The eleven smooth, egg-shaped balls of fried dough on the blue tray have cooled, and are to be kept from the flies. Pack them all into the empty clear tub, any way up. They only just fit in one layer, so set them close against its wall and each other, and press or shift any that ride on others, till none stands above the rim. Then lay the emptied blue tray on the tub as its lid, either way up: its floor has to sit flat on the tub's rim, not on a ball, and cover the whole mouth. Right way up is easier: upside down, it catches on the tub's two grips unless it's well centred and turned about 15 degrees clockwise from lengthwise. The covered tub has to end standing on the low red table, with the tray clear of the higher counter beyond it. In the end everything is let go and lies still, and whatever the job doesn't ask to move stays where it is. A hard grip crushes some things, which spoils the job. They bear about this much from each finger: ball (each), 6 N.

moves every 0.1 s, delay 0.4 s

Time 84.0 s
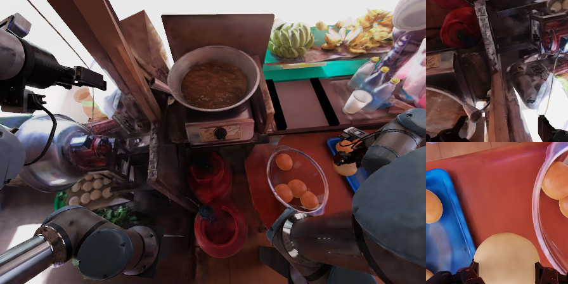C562 R612677315500600500400500507063 L411582337504587550400499510087

R433508486501472500500
R460505490500483500500
R479503494500491500500
R490501498500496500500
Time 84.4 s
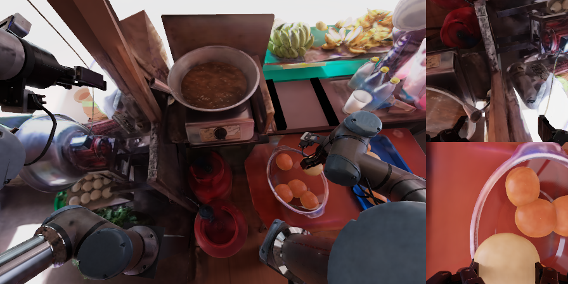C562 R583681315500600500405500468063 L411582337504587550400499510087

R496500499
hold
hold
hold
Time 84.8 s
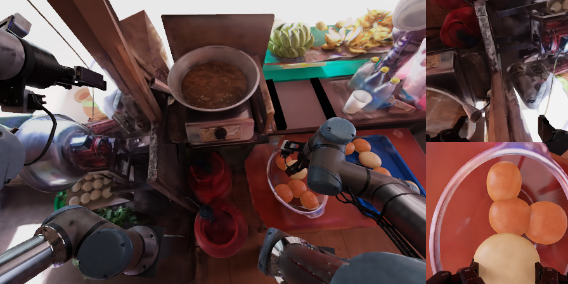C562 R571682312500600500412500452063 L411582337504587550400499510087

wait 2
R500506500
R500512500
R500518500
R500522500
R500524500
R500525500
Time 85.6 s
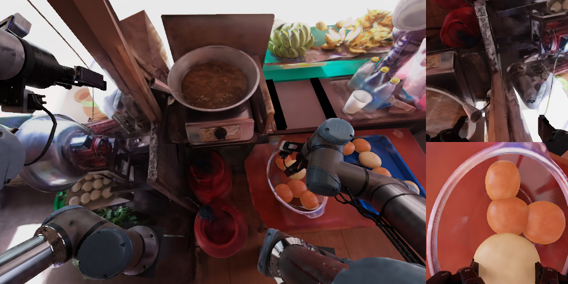C562 R570682312500600500413500451063 L411582337504587550400499510087

R500525500
R500520500
R500520500
R500520500
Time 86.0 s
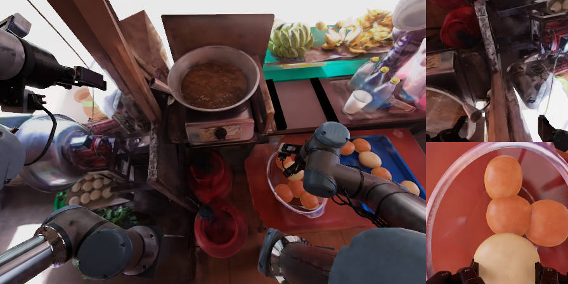C562 R570687312500600500413500451063 L411582337504587550400499510087

R500522500
R500524500
R500525500
R500521500
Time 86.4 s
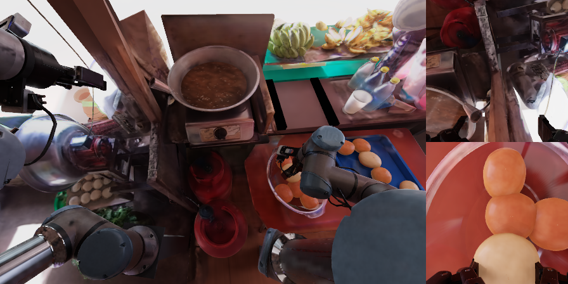C562 R570692312500600500413500451063 L411582337504587550400499510087

R500515500500500500506
R500510499500500500506
R500506499500500500506
R500503499500500500506
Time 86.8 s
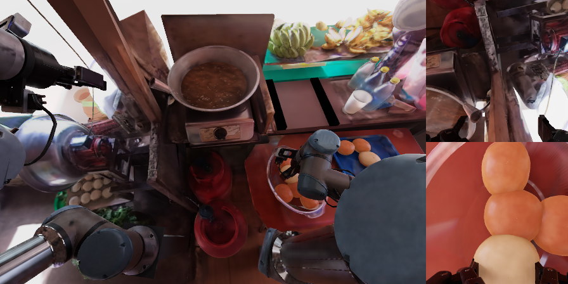C562 R570698312500600500413500451063 L411582337504587550400499510087

hold
hold
hold
hold
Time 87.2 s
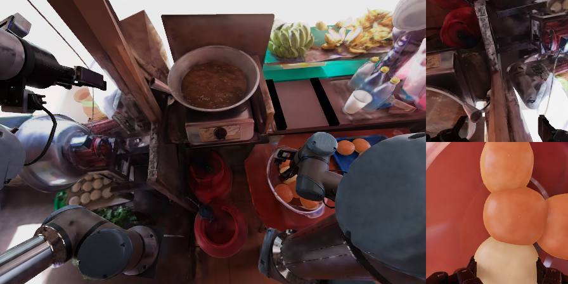C562 R570700312500600500413500451068 L411582337504587550400499510087

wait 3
R500487500
R500474500
R500455501
R500440502
R512429505494497496495
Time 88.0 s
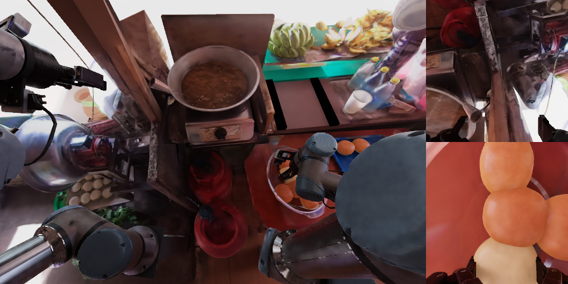C562 R570701312500600500413500451069 L411582337504587550400499510087

R524422509488494492495
R541425514486493491495
R554429519486492491490
R546447516490494494500
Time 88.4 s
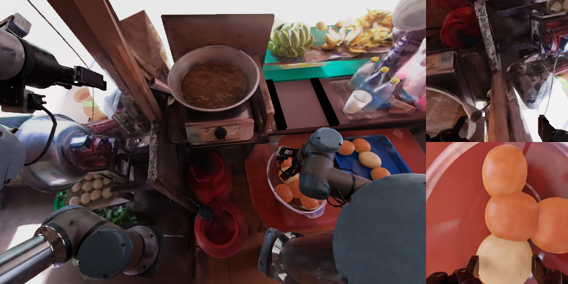C562 R570692312500600500413500451069 L411582337504587550400499510087

R534464512493496496500
R520479507496498498500
R510489504498499499504
R505495502499500500505
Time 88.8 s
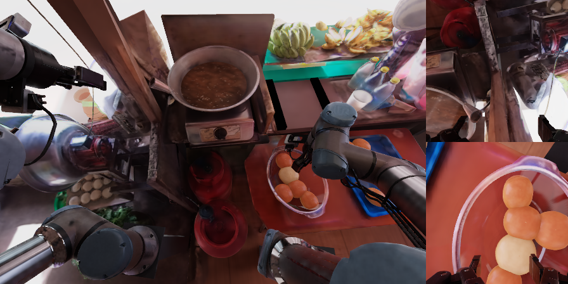C562 R578675315507599490416500446063 L411582337504587550400499510087

R502497502500500500505
R501498501500500500505
hold
hold
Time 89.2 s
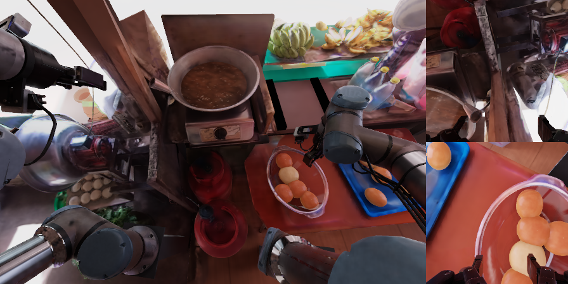C562 R585668317510598485417500444058 L411582337504587550400499510087

hold
hold
R506501506
R526504521
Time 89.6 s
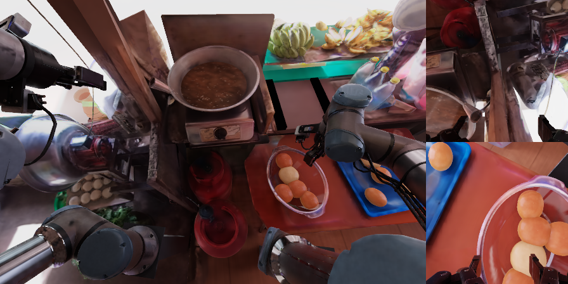C562 R585668318510598485417500444063 L411582337504587550400499510087

R557509542
R594517562
R584516554
R611527560
R634540559
R612535546
R629547542
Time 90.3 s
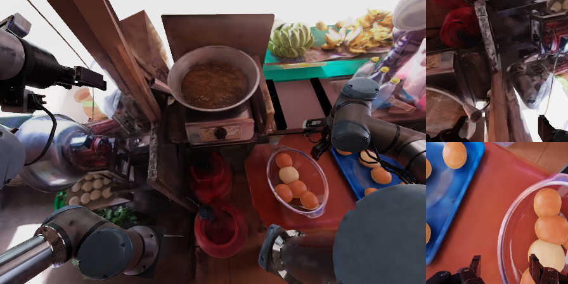C562 R596669326510598485417500444063 L411582337504587550400499510087

R595537527
R606545522
R604548515
R591544510
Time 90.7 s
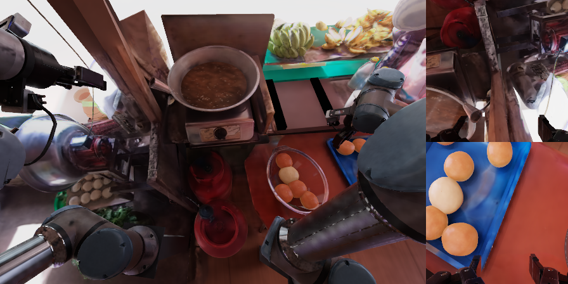C562 R624676341510598485417500444063 L411582337504587550400499510087

R567533505
R542522502
R522512501
R511506500
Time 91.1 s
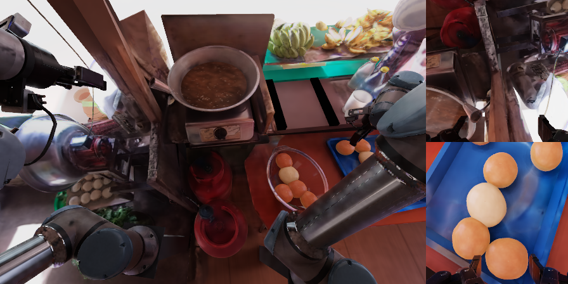C562 R649687347510598485417500444063 L411582337504587550400499510087

R505503500
R503502500
hold
hold
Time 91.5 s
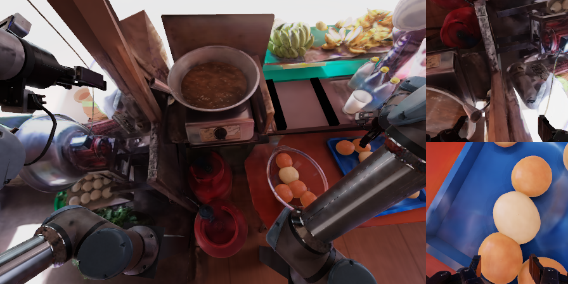C562 R661693348510598485417500444063 L411582337504587550400499510087

hold
hold
hold
R499505500500497500500
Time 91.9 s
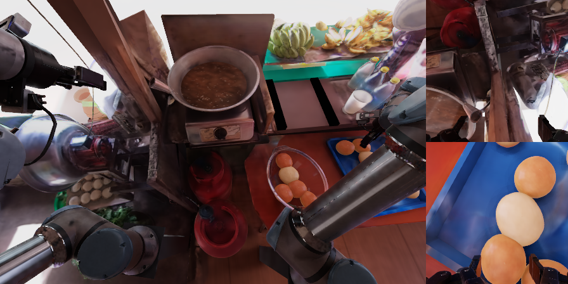C562 R662693348510598485417500444063 L411582337504587550400499510087

R500510500500493500500
R500516500500493500500
R499521499500494500500
R499523499500496500500
R499524499
R498525499
R498523499
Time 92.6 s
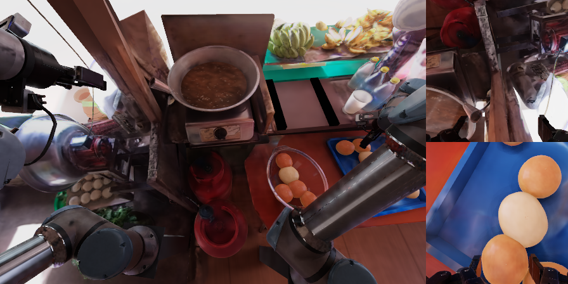C562 R663695348510598486419500441063 L411582337504587550400499510087

R498518499500500500491
R499512500500500500491
R499507500500500500491
R499504500
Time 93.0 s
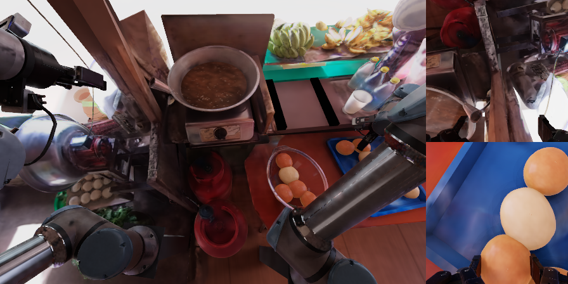C562 R663701348511598486421500439063 L411582337504587550400499510087

R499502499
R498502499
R498501499
hold
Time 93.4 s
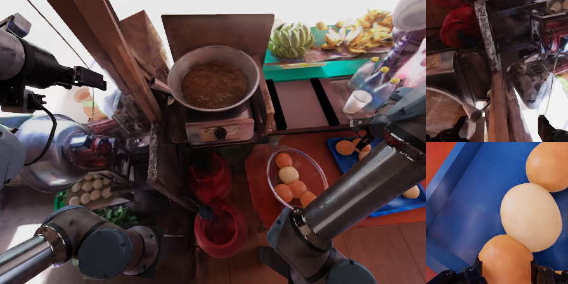C562 R663704348511598486421500439055 L411582337504587550400499510087

hold
hold
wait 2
R500489501
R501479501
